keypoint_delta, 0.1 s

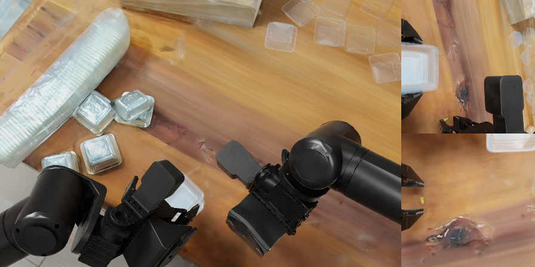R 125 1063 203, -1 100 -1, 72 1 70, 29. L -38 997 234, 48 74 48, 71 1 -71, 64. Camera 1094, 0 94 34, 100 0 0

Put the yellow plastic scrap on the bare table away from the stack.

R516456499497500499504498505 L502519500496501500503501494
